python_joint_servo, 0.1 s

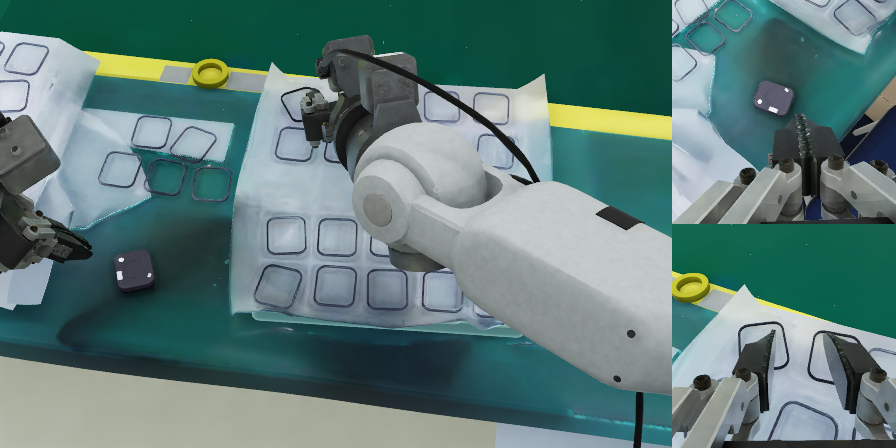R joints 10 76 -50 51 89 -18 35, 865 -63 26, 85 3 -53, 5 -100 1, 34. L joints -44 -51 90 -61 -69 25 54, 671 182 84, 24 -49 -84, -90 -44 1, 0. Camera 105 85 797, 61 -12 -78, -20 -98 0
right.servo_j([0.179, 1.324, -0.872, 0.885, 1.554, -0.318, 0.604])
right.gripper.move(0.034)
left.servo_j([-0.774, -0.890, 1.577, -1.058, -1.204, 0.445, 0.939])
left.gripper.move(0.000)

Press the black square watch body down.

right.servo_j([0.155, 1.374, -0.828, 0.870, 1.589, -0.264, 0.806])
right.gripper.move(0.012)
